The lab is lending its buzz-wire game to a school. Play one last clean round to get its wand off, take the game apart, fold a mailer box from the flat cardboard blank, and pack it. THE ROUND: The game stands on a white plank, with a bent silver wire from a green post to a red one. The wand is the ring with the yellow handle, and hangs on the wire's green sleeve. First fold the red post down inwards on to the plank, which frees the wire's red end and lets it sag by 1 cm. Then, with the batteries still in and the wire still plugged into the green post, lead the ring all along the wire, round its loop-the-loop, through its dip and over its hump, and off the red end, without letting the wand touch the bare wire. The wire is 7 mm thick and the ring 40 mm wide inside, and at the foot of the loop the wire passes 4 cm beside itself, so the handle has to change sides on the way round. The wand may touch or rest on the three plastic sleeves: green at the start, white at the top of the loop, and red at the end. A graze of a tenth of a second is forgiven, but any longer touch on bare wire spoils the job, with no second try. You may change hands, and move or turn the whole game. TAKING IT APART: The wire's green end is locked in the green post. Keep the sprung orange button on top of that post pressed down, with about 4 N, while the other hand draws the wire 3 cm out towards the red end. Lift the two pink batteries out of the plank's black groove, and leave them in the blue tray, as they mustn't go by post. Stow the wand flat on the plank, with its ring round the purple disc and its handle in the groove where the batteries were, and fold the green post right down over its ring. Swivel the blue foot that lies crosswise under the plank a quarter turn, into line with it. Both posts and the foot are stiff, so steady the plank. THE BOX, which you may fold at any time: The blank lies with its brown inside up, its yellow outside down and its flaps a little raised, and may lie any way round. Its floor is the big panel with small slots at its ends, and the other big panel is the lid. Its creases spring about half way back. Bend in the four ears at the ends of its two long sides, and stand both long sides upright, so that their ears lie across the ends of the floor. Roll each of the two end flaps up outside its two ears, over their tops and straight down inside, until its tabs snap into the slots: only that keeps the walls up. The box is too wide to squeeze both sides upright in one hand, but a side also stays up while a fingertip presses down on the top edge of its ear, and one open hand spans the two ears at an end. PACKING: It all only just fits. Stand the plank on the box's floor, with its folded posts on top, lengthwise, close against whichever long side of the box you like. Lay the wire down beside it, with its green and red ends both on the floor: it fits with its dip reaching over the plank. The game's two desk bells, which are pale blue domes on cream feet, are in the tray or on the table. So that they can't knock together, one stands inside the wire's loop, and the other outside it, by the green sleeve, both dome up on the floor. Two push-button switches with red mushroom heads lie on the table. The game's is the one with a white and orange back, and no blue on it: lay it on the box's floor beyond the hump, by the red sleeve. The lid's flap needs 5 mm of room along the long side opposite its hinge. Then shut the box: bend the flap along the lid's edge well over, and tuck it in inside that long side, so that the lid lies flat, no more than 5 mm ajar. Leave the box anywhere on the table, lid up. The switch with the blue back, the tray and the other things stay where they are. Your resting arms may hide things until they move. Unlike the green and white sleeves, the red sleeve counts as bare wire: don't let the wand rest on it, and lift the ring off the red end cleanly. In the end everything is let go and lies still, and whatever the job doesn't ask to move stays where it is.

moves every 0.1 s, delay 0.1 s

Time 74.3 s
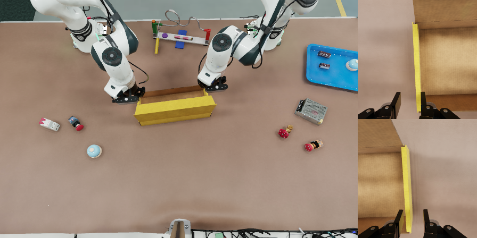C569 R440738370500600502400500490034e384599444 L538738385501600503400501492034e601598448

R488427547499499499500 L514478547504527499466
R503420544499500498500 L509485536505537499481
R515428548502501498466 L505492528506543499500
R521441554505502498466 L502497525507545499500
R527464567510504497468 L499499525509545501500
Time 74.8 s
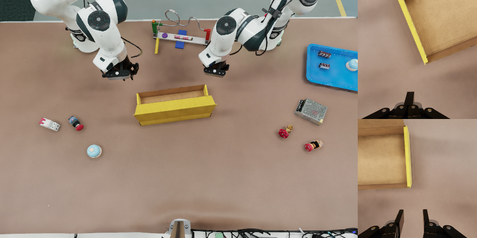C569 R439711388500600503400501491016e369592464 L543731403505599512407500536000e612593455

R532482576515505496484 L496499526510545502500
R537494580517506496500 L495498526511544504500
R539499581518506496500 L494497525512544504500
R541500581518506496500 L493497525512544505500
R542500581519506496500 L493496525513544506500
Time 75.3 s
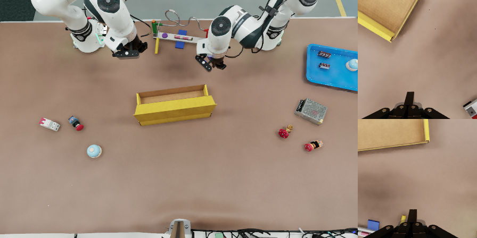C569 R452708417505597523400506499001e365591471 L545731414510597523443487581000e612593456

R544499578518507495500 L492497525513543508500
R547500575516507494500 L492498524514543509500
R547499576516507494500 L493499524514542510500
R547500577517507494500 L493499523515542510500
R546501576517507494500 L493500523515541511500
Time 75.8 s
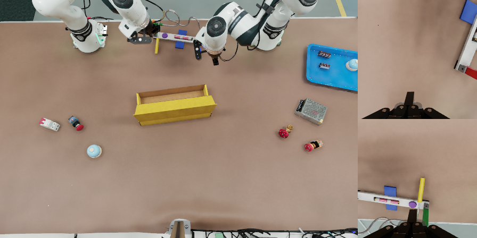C569 R468707447513590542401511509001e367591472 L545730425514593535498465594000e611593457

R545503575517506494500 L492500523515541512500
R540516564515505495500 L492501523516540513500
R535528554513505496500 L493501524516540514500
R527550534508503497500 L493501523517539515500
R521567519505501497500 L493501523517539516500
